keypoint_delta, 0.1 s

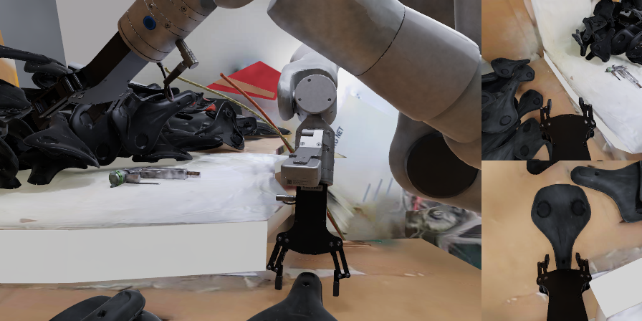R 91 269 529, -9 92 -38, -97 1 24, 70. L -199 37 495, -72 58 38, 47 -1 88, 71. Camera 219, 0 19 98, 100 0 0

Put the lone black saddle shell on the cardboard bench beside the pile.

R502463517503500498494499500
